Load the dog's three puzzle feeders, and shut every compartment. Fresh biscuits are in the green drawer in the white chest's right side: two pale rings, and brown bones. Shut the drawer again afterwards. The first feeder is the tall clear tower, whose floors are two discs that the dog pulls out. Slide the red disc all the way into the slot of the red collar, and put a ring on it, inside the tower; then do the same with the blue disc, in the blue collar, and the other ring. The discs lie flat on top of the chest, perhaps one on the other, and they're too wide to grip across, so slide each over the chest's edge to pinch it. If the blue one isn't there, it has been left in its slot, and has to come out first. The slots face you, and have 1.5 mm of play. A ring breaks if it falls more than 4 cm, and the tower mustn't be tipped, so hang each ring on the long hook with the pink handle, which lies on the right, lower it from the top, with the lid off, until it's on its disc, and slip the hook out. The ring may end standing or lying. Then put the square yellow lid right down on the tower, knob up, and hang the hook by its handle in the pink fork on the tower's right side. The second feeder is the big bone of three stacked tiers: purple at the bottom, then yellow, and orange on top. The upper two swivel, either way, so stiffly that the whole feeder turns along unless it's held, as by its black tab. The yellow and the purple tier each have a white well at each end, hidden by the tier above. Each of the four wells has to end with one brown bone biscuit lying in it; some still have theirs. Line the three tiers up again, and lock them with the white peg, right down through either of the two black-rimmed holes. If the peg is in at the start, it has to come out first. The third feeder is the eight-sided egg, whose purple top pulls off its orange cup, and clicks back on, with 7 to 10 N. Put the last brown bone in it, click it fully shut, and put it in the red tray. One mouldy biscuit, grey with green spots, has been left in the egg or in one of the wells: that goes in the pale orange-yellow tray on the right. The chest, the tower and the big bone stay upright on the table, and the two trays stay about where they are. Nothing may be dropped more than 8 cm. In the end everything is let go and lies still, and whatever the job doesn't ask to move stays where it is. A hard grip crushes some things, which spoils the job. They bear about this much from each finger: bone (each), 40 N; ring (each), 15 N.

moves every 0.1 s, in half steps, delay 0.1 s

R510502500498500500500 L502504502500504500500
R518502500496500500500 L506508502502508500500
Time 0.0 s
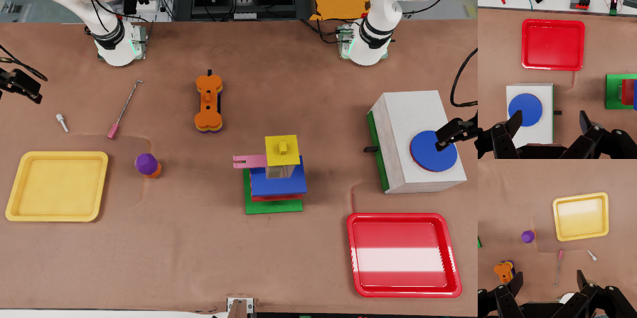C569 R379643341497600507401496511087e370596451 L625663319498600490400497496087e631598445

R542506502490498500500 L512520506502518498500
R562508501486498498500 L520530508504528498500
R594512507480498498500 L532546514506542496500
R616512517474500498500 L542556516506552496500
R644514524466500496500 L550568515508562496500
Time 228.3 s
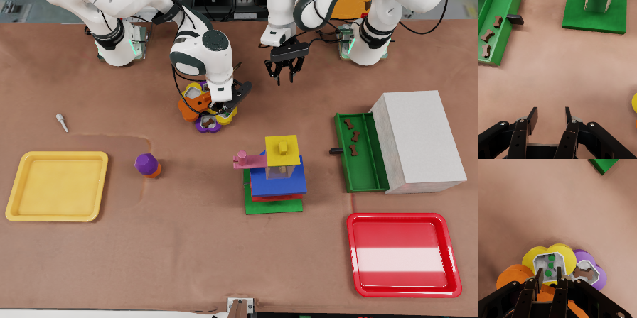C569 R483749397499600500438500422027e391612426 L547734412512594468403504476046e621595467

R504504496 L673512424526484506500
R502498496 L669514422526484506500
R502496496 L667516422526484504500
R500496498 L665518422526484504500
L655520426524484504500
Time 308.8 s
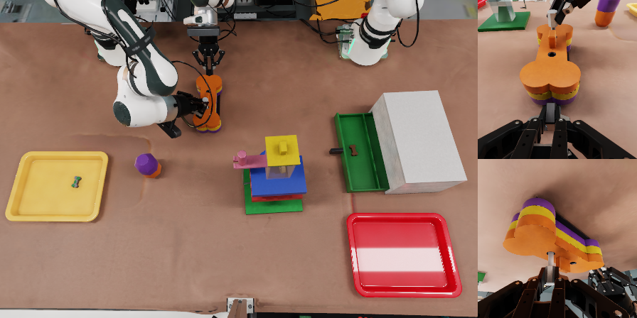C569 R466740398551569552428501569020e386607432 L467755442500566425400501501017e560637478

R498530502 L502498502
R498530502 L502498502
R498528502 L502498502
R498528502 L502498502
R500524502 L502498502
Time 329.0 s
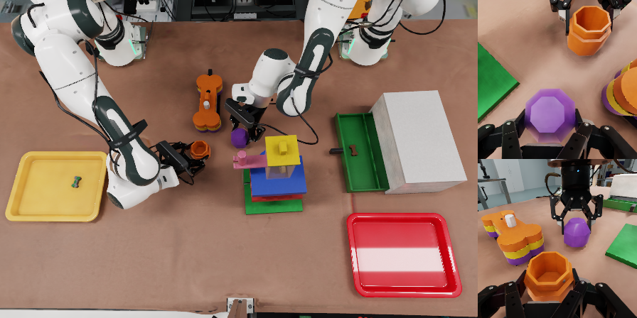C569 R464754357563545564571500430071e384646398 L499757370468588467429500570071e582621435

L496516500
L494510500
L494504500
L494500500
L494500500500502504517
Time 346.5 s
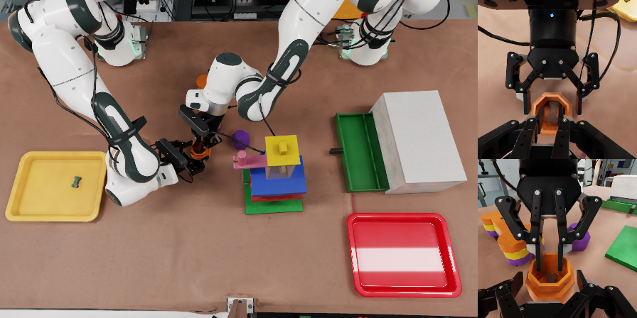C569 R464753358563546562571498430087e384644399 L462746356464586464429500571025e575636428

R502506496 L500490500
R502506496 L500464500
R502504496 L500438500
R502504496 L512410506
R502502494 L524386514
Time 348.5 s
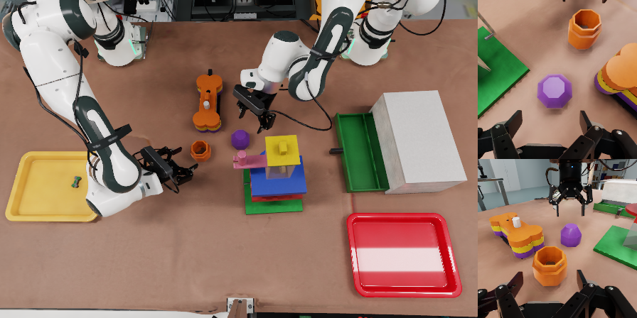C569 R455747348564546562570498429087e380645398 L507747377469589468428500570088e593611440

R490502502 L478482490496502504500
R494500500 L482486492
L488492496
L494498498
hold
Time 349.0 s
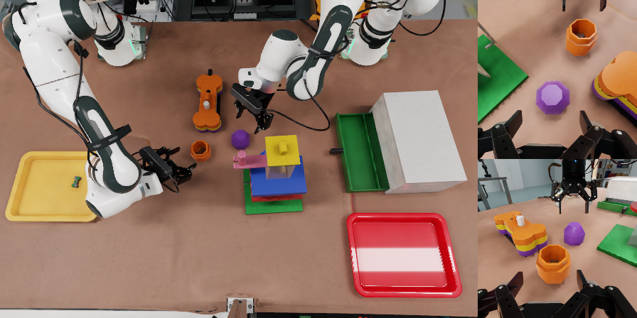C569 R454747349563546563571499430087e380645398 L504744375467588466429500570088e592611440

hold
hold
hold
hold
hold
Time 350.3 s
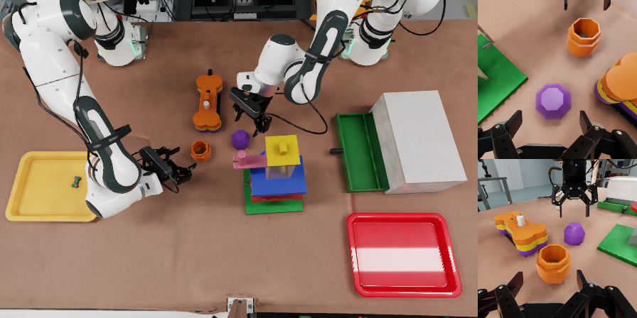C569 R454747349563546563571499430087e380645398 L503749373467588466428500570088e589614438

L476556478
L478552478
L480544480
L484532484
L488522486
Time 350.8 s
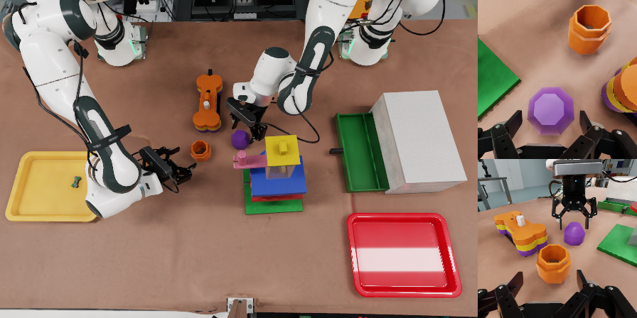C569 R454747349563546563571499430087e380645398 L499758370468588466429500570088e582621435

L492510490
L496502494
L498498496
hold
hold
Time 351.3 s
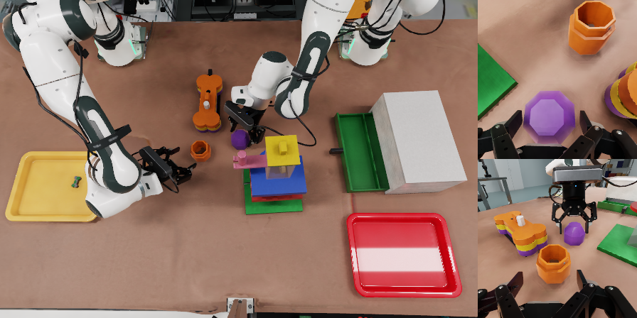C569 R454747349563546563571499430087e380645398 L498759369467588466429500570088e581623435

hold
L502498500502498500460
L502498500502500500460
L502498500500500500460
L502498500500500500460
L502500500502500500460
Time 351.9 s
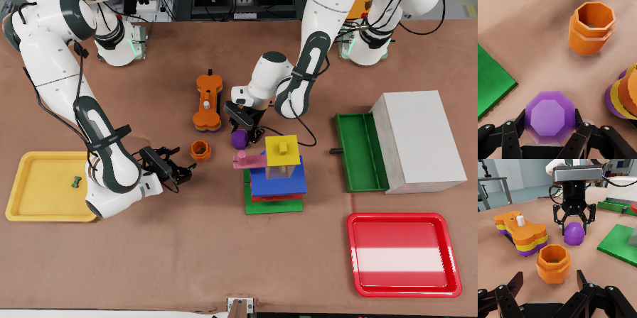C569 R454747349563546563571499430087e380645398 L498759369467588466429500570071e581623434

L502500500502500500460
L502500500
hold
hold
L502500502
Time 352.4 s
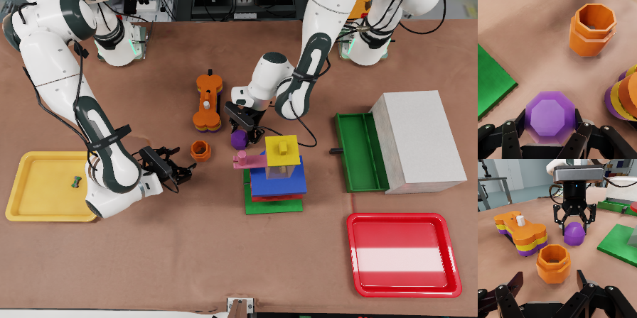C569 R454747349563546563571499430087e380645398 L498759369467588467428499569071e581623433

L504484502
L504470502
L504436502
L504404502
L498360496
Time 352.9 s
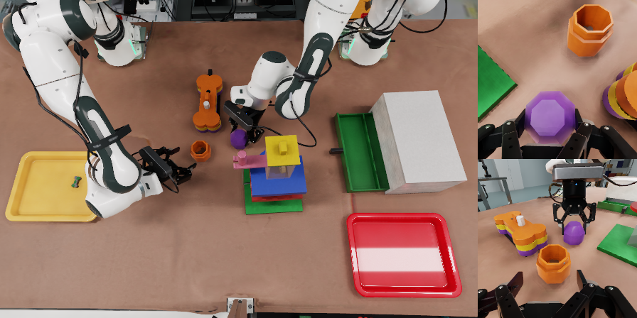C569 R454747349563546563571499430087e380645398 L496754368467589467429499570071e586619433

L496332496
L456346485
L420374473
L377428457
L343472444
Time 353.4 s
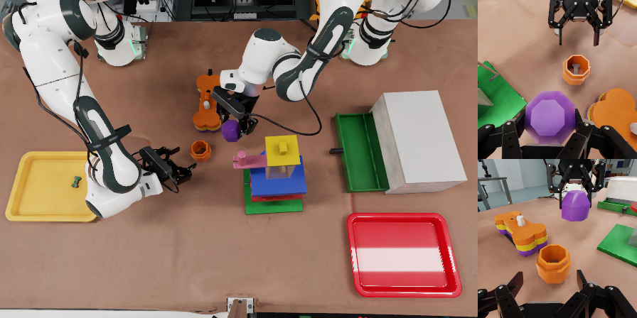C569 R454747349563546563571499430087e380645398 L488729364468588466429501570071e593615433

L337508440
L339532438502502504490
L371552451
L404560463
L438560479
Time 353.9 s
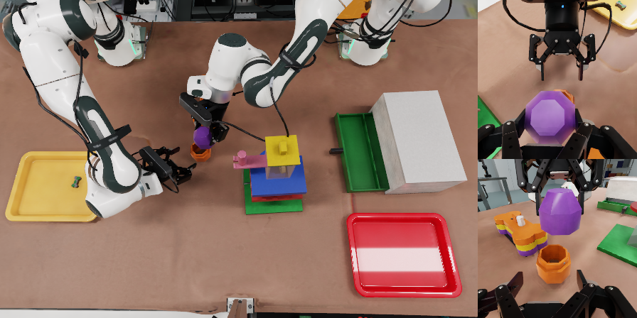C569 R454747349563546563571499430087e380645398 L466731356467588467429500571071e584626427

L462552486
L476530492
L480512494
L482500494
L482494496
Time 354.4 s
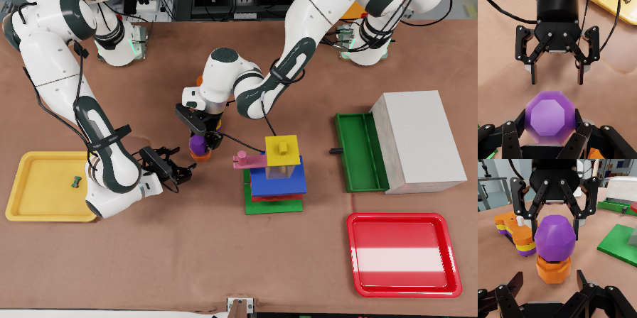C569 R454747349563546563571499430087e380645398 L463738355467589468429499570071e579634424

L484496496
L484498498
L486500498
L488502500
L492504498
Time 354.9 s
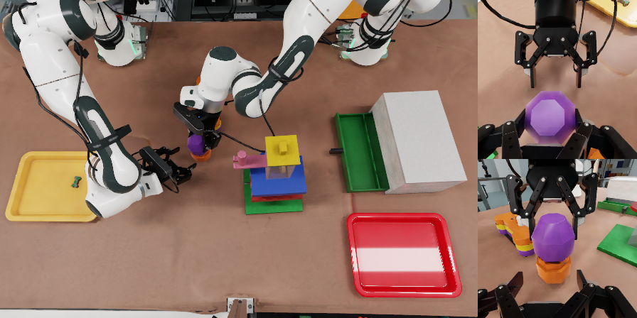C569 R454747349563546563571499430087e380645398 L461737355467588467429500571071e578634425

L498504498
L500504496
hold
hold
hold
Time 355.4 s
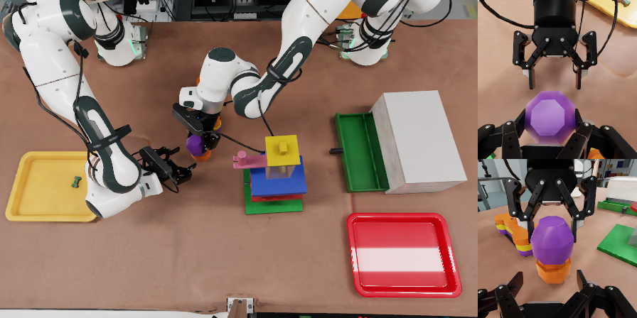C569 R454747349563546563571499430087e380645398 L461738354467588467429500570071e577635425

hold
L502504502
L504508504
L504514504
L506518506
L506516506
L506510504
L506506504
L506502504
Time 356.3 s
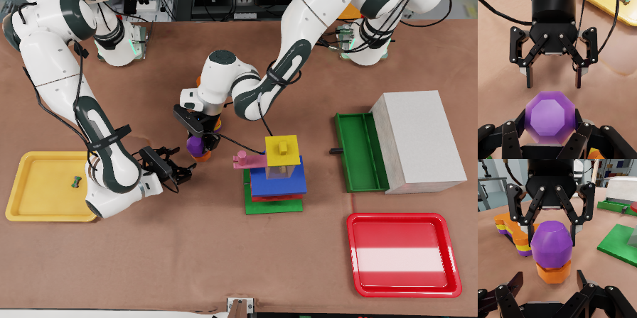C569 R454747349563546563571499430087e380645398 L461741354466588467429499571071e577636425

L506500504
L506500504
L506500504
L506500504
L506504504
L506506504
L506510502
L504512502
L502514500
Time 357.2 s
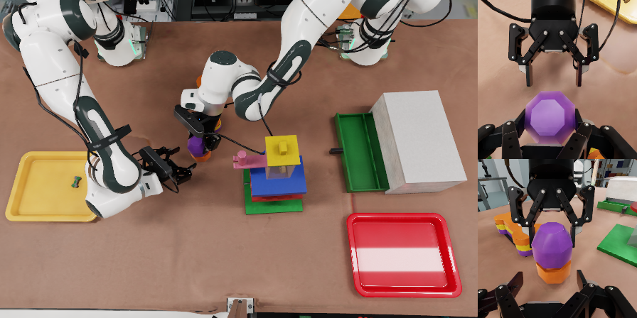C569 R454747349563546563571499430087e380645398 L461742355466588467429499571071e577636425

L500516500
L500520500
L500524500
L500530500
L500538502
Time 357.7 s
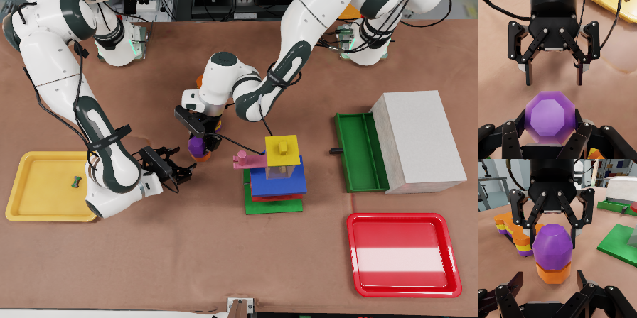C569 R454747349563546563571499430087e380645398 L461742355466588467430499571071e577636425

L500544502
L502552502
L500546502
L500540500
L502546502
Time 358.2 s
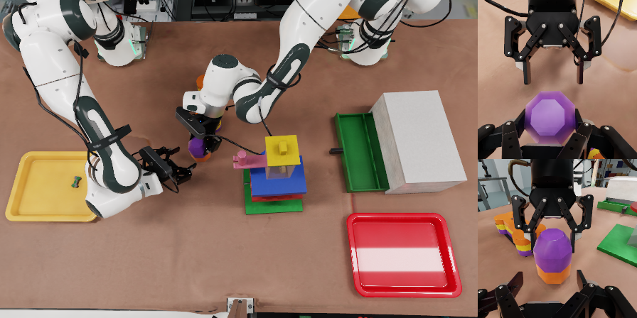C569 R454747349563546563571499430087e380645398 L461745355465588467430499572071e576637425

L502548502
L502554502
L502560502
L502562502
L502562502
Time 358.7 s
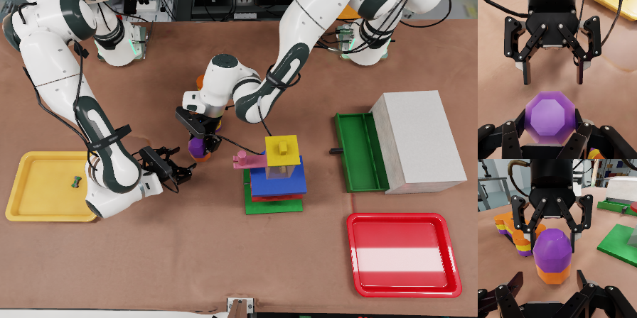C569 R454747349563546563571499430087e380645398 L461745355465588466430500571071e576637425

L502562502
L504562502
L504562502
L504562502
L504562502
L504562502
L504562502
R494494500 L504546502
R486488500 L504530502
R470472498 L502496502
R454458497 L502460502
R428436495 L504420502
R410422495 L506380502
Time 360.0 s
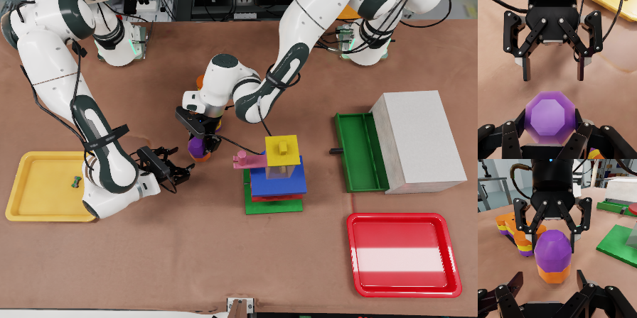C569 R449742347563546562571498429087e377642399 L460742355465588466430499571071e578634426

R400414499 L534354514
R396414503 L564344527502494496490
R406428509 L617376557504490496490
R418442513 L663412584506486494490
R444468519 L697448606508482494490
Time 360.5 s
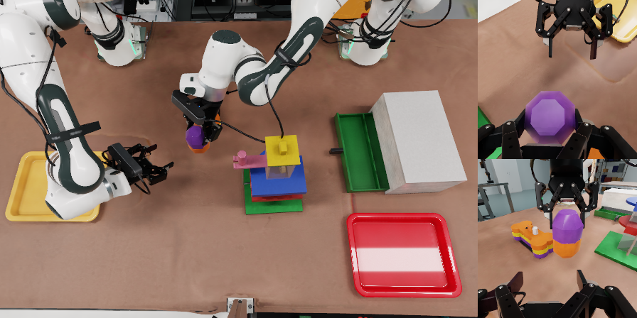C569 R435727343565545561569498428087e372636401 L471721359467588465427500568071e588620433

R464488520498494502500 L711464616508480494490
R476502522498494502500 L719468607506478496490
R480506522498494502500 L721464595502478498490
R480506520498494502500 L723456571500478500490
R480504516498494502500 L725450553500478500490
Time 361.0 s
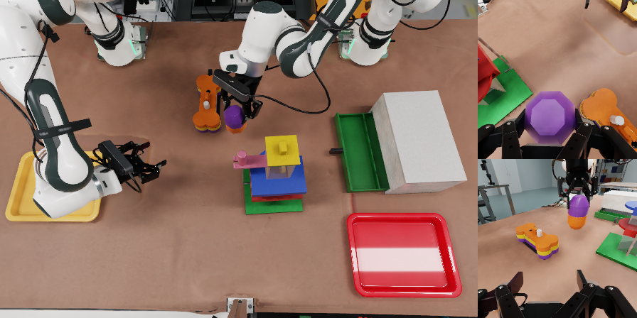C569 R433726345564545562570499428087e371634402 L506718374473590465419499559071e608602449

R484500512496494502500 L722444531500476500490
R488498508 L720440517498478500490
R492496504 L716438508496482500490
R494498502 L712438504496482500490
L706438494496482502490
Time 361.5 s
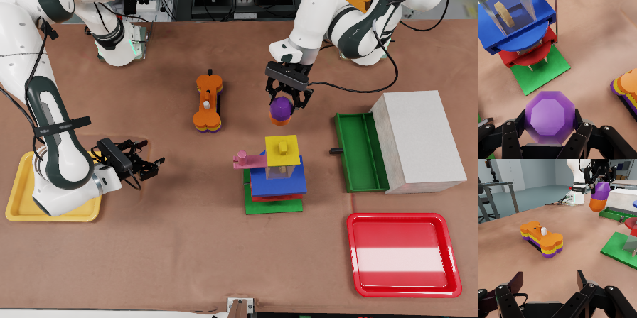C569 R431726346563547562571498430087e371633403 L541712375479590463412500548071e627595465

L702440484496482502490
R502504498 L692442456496482500490
R502504498 L679444430498480498490
R504502496 L649450392498480498490
R504502496 L620456363498480498490
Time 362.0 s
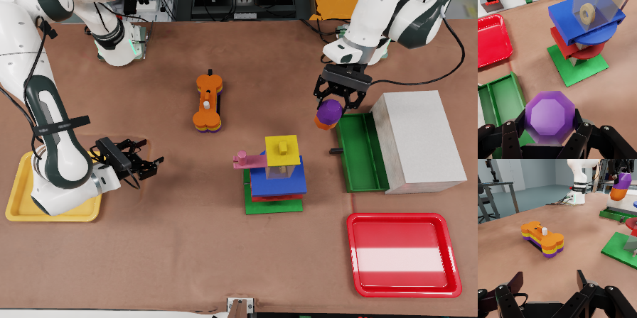C569 R431726346563546562571498430087e370632403 L576705364483590459407499535071e641595476

R504502496 L592464337498482498490
R504502496 L572470313498482496490
R504502496 L560480297500484494490
R504502496 L554488287500484494490
R504502496 L549490283500484494490
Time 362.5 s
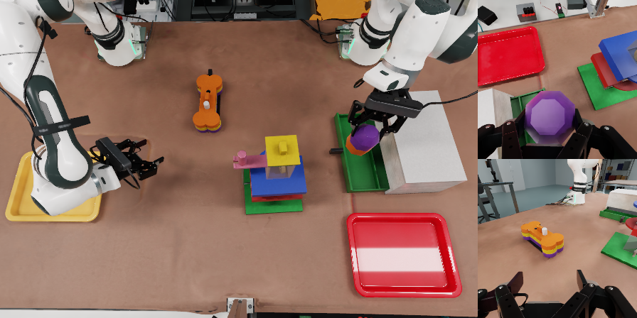C569 R431726346563547562571498430087e370632403 L595700332488589456402497522071e636596462

R504502496 L547488283500484494490
R504502498 L546492285498486494490
R502502498 L546496287500486494490
L550518293500488494490
L554540297500490496490
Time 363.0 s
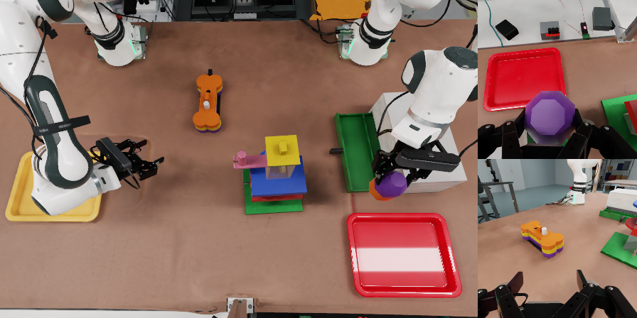C569 R431726346563547562571498430087e371632403 L605700301493588453401498511071e624602439

L554578313500494496490
L548612329
L538636352e496628348
L530646368e508634360
L517636396
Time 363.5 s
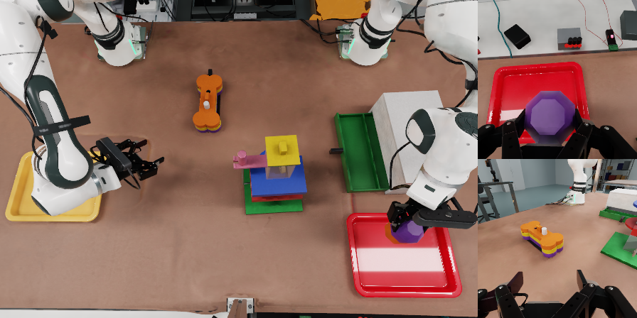C569 R431726346563547562571498430087e371632403 L618723273498589454400502507071e617620414

L507622420
L493600446
L484584462
L482548474498502506490
L484520478498502506490
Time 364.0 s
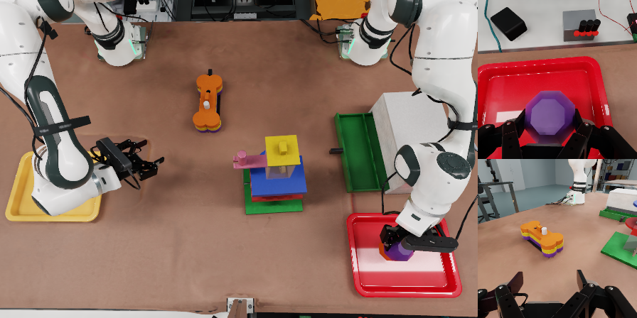C569 R431726346563547562571498430087e371633403 L619743267498589454400502507071e618633402

L488498480
L492488482
L492488484
L490492488
L492496492
